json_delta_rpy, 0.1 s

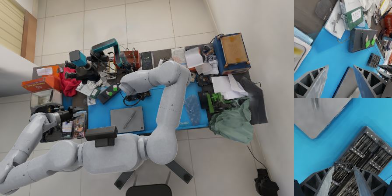R 334 -57 46, 2 -1 -100, 71 70 1, 29. L 265 319 101, 30 -61 -74, 47 -58 67, 39. Camera 15 -232 1143, 26 10 -96, -11 -98 -14

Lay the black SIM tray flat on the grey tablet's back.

{"right": {"position": {"x": -24.0, "y": 23.6, "z": -0.4}, "rotation": {"roll": 0.0, "pitch": 0.2, "yaw": 3.3}, "grip": 0.30}}
